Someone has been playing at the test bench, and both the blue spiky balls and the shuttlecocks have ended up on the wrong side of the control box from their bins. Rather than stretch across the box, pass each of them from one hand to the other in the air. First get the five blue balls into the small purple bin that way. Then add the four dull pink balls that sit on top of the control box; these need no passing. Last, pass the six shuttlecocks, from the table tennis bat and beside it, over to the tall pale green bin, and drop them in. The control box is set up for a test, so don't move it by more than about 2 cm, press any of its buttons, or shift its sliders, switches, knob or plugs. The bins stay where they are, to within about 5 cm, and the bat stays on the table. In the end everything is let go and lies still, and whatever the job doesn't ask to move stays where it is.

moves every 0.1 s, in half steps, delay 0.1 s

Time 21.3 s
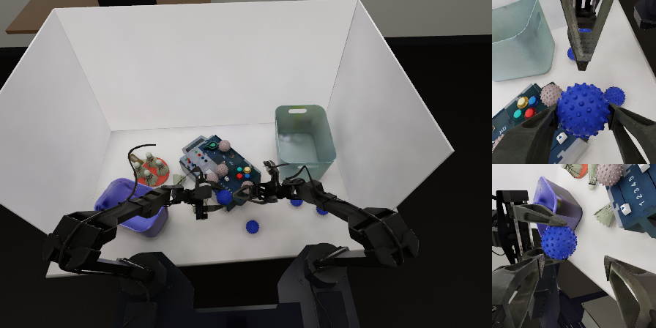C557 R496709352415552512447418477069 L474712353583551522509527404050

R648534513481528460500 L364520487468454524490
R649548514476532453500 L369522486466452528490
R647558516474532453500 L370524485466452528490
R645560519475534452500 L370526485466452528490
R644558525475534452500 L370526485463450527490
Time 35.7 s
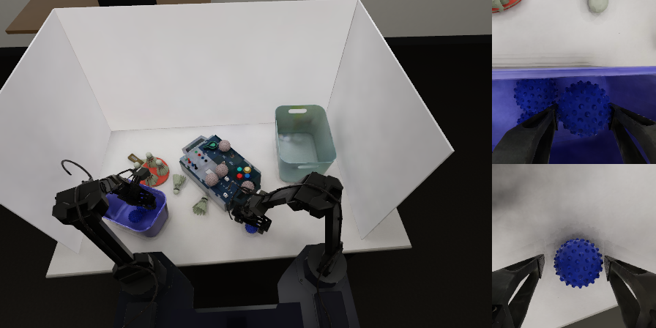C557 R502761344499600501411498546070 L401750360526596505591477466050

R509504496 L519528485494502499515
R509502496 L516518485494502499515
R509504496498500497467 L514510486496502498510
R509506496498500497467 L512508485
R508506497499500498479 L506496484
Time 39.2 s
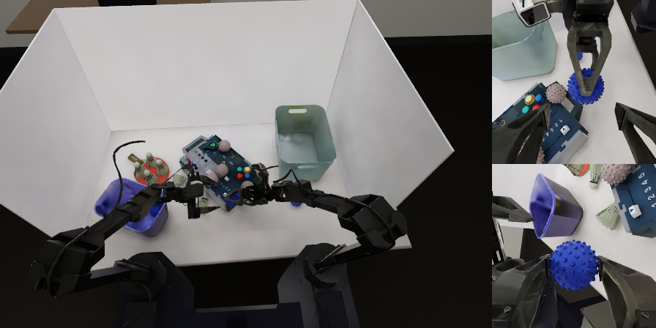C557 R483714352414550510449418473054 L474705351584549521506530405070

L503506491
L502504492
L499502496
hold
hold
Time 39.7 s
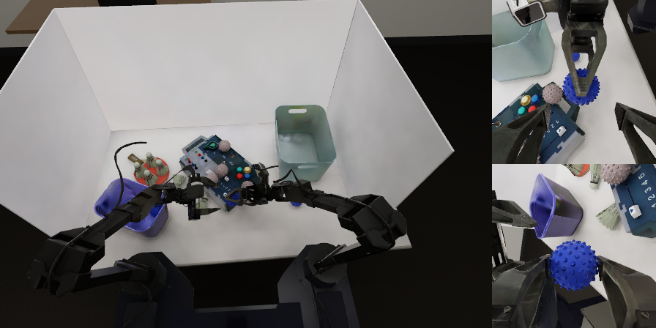C557 R483714352414550510449418473054 L475705350585550520505529404070

hold
L507504503
L514510503
L533520507
L548528511
L555528514
L553522518
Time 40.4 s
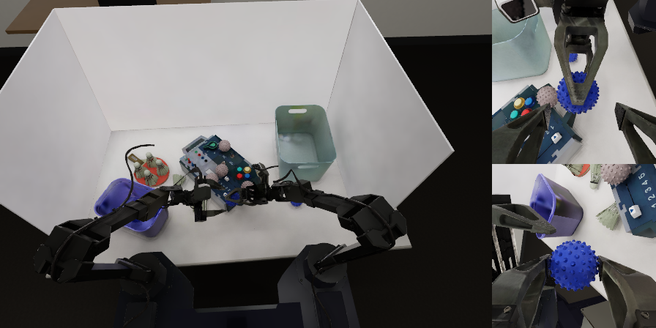C557 R483714352414550510449418473054 L482711350584550518505527404070

L539512520
L528504517
L517496515
L509492511
L507490510
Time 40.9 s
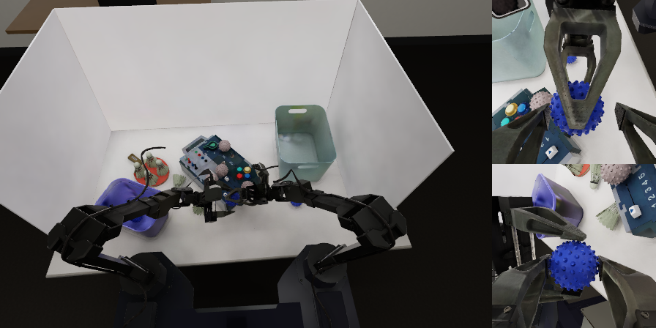C557 R483714352414550510449418473054 L487715351584551519505526404070

L506490508
L507488510503500498466
L508490509504500499466
L506494506504500499479
L507494500502502499488
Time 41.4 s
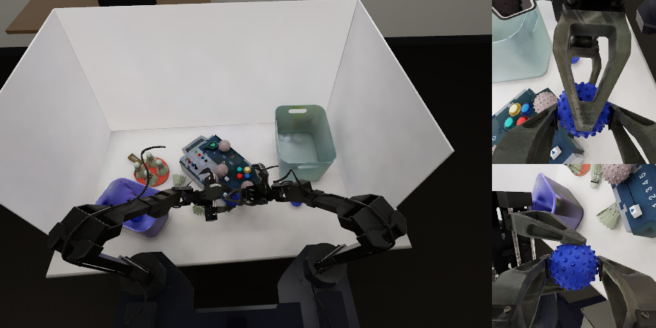C557 R483714352414550510449418473054 L487714353584551520507527404049

R500498500499502498518 L507494500502502499489
R503496501498502501518 L506496498502502499489
R500496500500500500513 L506496498
R501496497 L499496503
R512490497 L488498503
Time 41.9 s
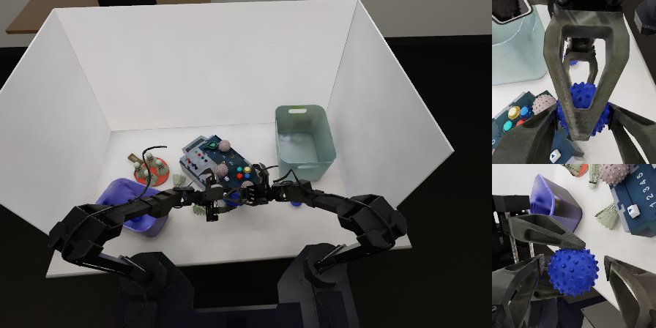C557 R483714352414551511448418474069 L488714352584550519505528404049

R521484498 L474500500
R551478497 L441502501
R578480494 L410506497497496502490
R601498505491518489500 L383512493482482509490
R610518511480534480500 L370516488468468514490
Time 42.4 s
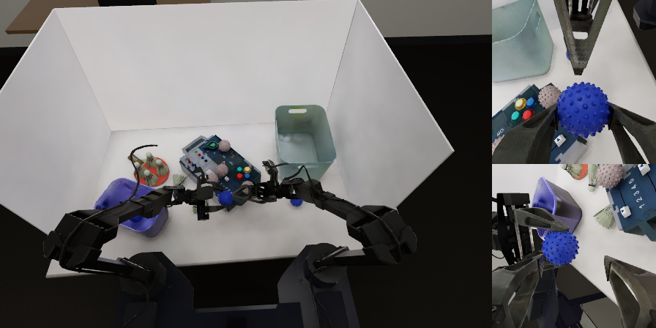C557 R495709354415551513447418477069 L476713353584551521508526404049

R605536514475542473500 L369520486462460518490
R598546517476546471500 L373522486459456522490
R591552519475548469500 L376524483458456523490
R588556521473548470500 L376524483457456521490
R588558524473548470500 L376524483457456521490
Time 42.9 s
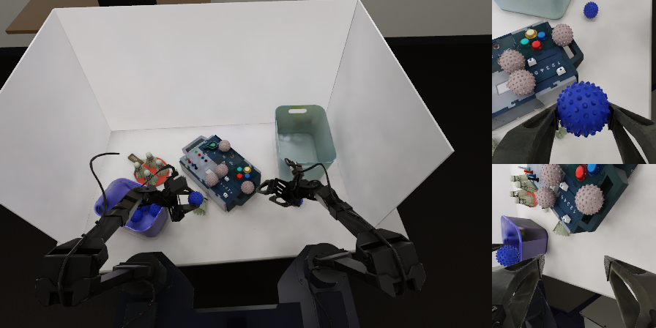C557 R516717359436571529431430517069 L448715351567569527538499408048

R588558524473548470500 L377522485457456521490
R586560525475548469500 L378516490458456523490
R585560527475546469500 L376514493459454522490
R584558533475546469500 L376514493459456522490
R584556536475546469500 L375516492458454520490
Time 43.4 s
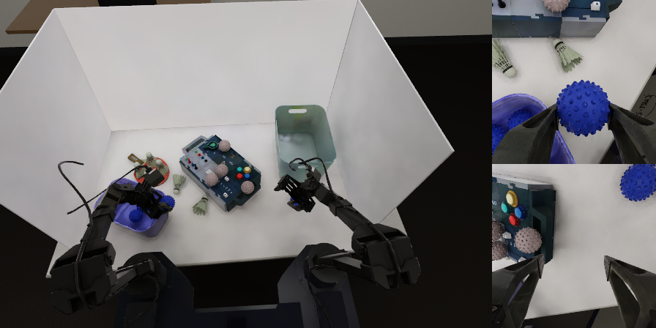C557 R534730363465589530433454559069 L422719348546586521569480430048

R580558534476546468500 L378516490458454520490
R577560533476544468500 L378516490458456520490
R565564534480536473500 L385512490464464519490
R554564531485528477500 L392512490471470514490
R535552525492518484500 L419508494484482508490
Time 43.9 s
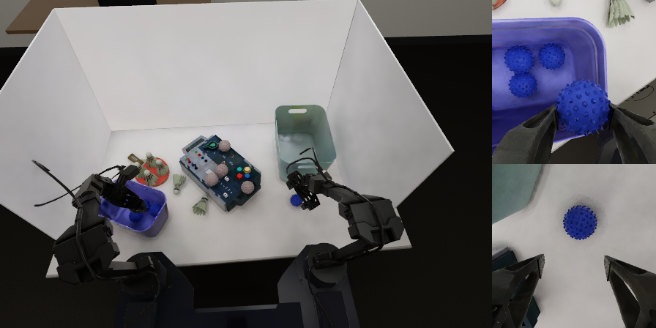C557 R549744369493598519453480586069 L398721346529595505589475461048

R519540518496506491500 L442508495492490506490
R508522512 L467504498498496504490
R503508508 L482504498
R503502505 L488500501
R502500506 L490500499
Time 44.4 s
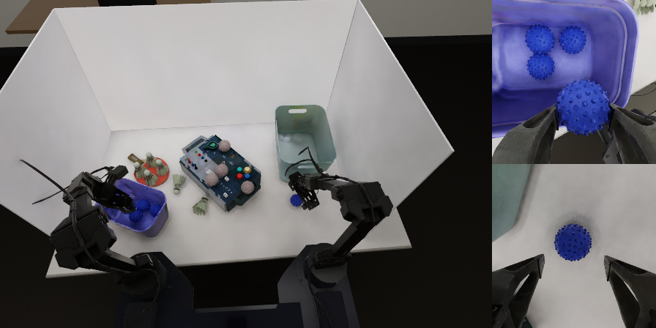C557 R551749370497599516454484587069 L391722346527596502590475465048

R502500506 L491500501
R502500503 L492502498
R502500503 L493502500
L494502499
hold
hold
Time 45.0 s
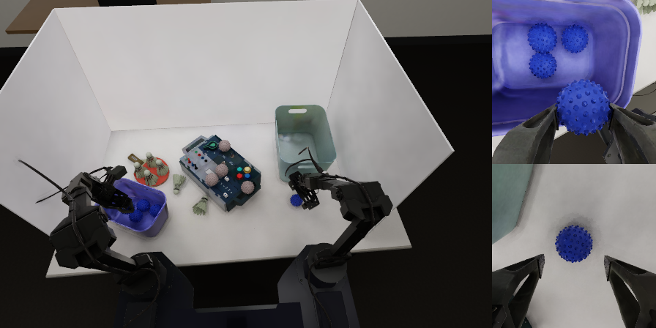C557 R552749371497599517454484587069 L390722345527596503591476466048

hold
R500510500 L503512498
R499516503 L505522497
R500534507 L514556493
R498550508 L526582488
R499552510 L537608490
R499546510 L544622495
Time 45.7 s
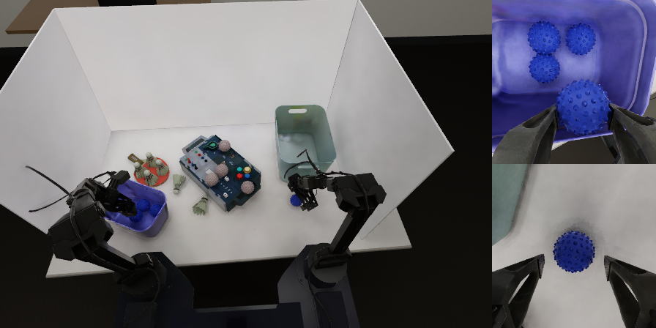C557 R552757372498599517454484587069 L391734345526596504591477466048

R500536507 L543608496
R499526506 L537588495
R499514503 L529562490
R500506500 L524544489
L519526490498500497516
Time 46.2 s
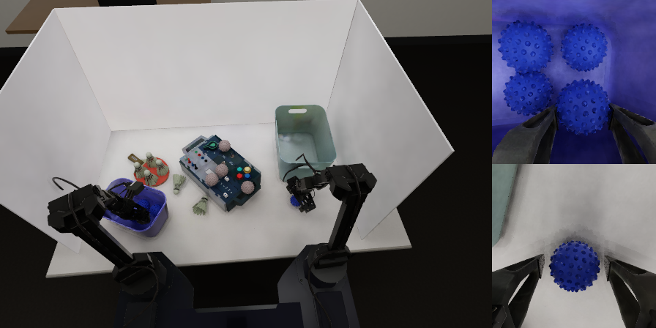C557 R552762374498599517454484587069 L396752346526597504591477466048

L517516489498500497516
R500500500500502500467 L514508488496500498511
R500502500500502500467 L513506487
R499502498500500500479 L510492486
R498500501500500500483 L506478487
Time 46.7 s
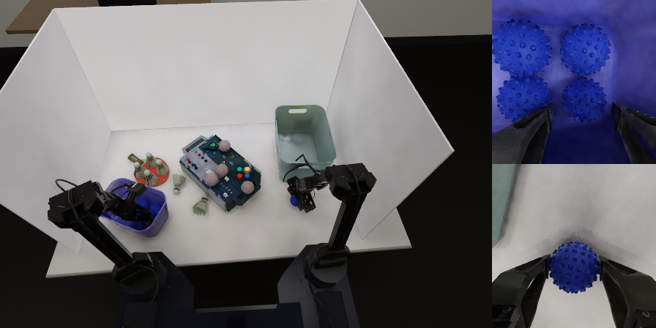C557 R552763374498599517455484588054 L397754346526596504591477466062

R498500501500500500483 L497444488
R499502498500500500483 L485416491
R498488501 L491380494
R499478498 L504360492
R483448497504496502490 L545368496511512495508
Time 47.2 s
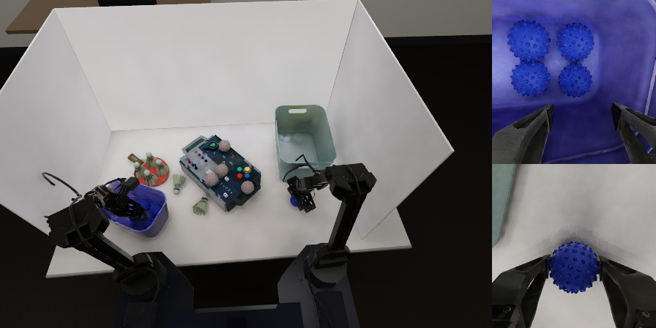C557 R552762373498599516455485588054 L396734345527596503591476467062

R470424494505494504490 L581386499521524491508
R442414481512476511490 L603416504531538485505
R424418471518460519490 L611440505537546480500
R411426468524454525490 L615462500541546478500
R409432464524454529490 L619474498539546476500
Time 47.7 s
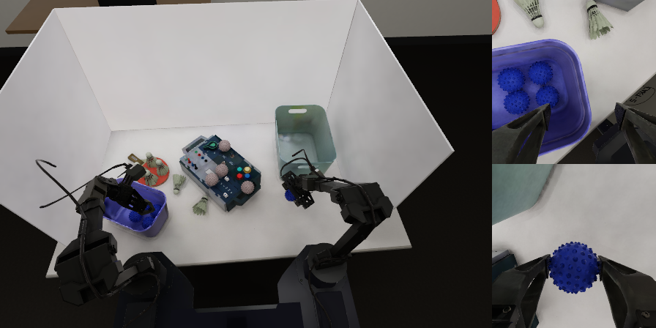C557 R540744372484595526439470574054 L414714347539590519576481438070

R408438463524454529490 L620480497539546476500
R408440463523456531490 L620482497538546475500
R405442462523456531490 L619482498537546476500
R405442462523454531490 L619482498537544476500
R404442463523454531490 L619482498537544476500
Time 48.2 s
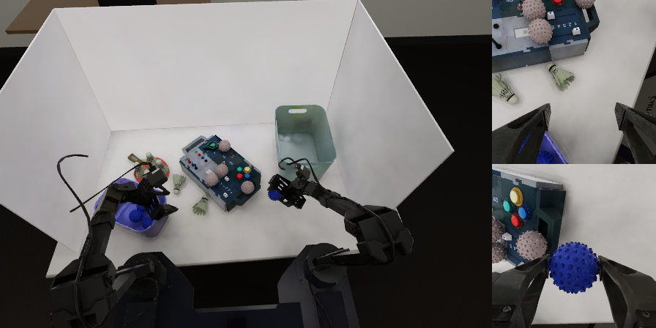C557 R520730366453582533427443537054 L439708348561574528545497411070

R404444460521452532490 L618484497537544476500
R403444459520452530490 L618488497537544476500
R404444460522452529490 L616490498535544477500
R401444462523450531490 L609498495527538480500
R400442468524450532490 L602502498519530482500
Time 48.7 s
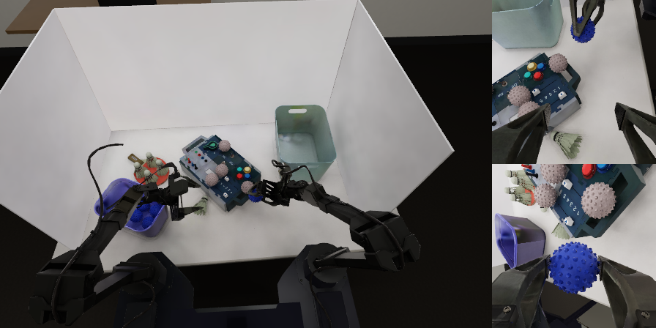C557 R499718358427564523434425496054 L464704349580555524512525404070

R404454470520460527490 L577508500508518487500
R405464472515468523490 L554510502503508493500
R434490479509480513490 L530508502
R463506491503490508490 L516502499
R484508498501496504490 L508500497
